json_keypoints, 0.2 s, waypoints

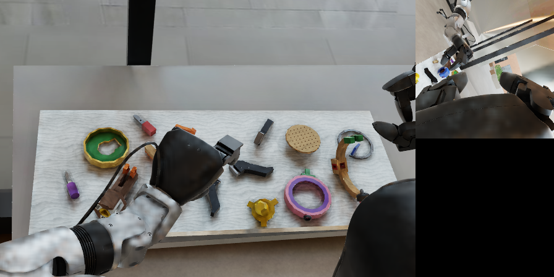R 303 -135 293, -5 100 0, 39 2 92, 46, tips -23 71 125, -21 124 117, -53 60 56. L 298 64 143, 47 -45 -76, 44 -62 65, 44, tips 4 56 129, 4 108 133, 42 40 58. Camera -135 202 780, 61 -16 -78, -8 -99 14
{"right": {"points": [309.6, -254.9, 292.8, 290.3, -135.6, 263.1, 315.9, -134.5, 323.6], "thumb": [-22.6, 70.7, 125.4], "index": [-21.1, 124.1, 117.3], "middle": [-53.3, 59.9, 56.4]}, "left": {"points": [241.4, 118.3, 234.3, 312.5, 44.5, 164.0, 284.1, 84.0, 122.8], "thumb": [4.1, 56.0, 128.6], "index": [4.1, 107.7, 132.7], "middle": [42.3, 40.4, 58.4]}}

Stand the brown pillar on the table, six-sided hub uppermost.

{"right": {"points": [309.6, -254.7, 292.5, 289.2, -135.4, 260.2, 317.0, -134.3, 326.0], "thumb": [-22.5, 71.4, 125.3], "index": [-21.0, 123.7, 117.2]}, "left": {"points": [231.6, 132.3, 226.5, 303.9, 52.5, 163.2, 285.1, 101.7, 117.8], "thumb": [4.0, 56.5, 128.6], "index": [4.0, 107.2, 132.7]}}
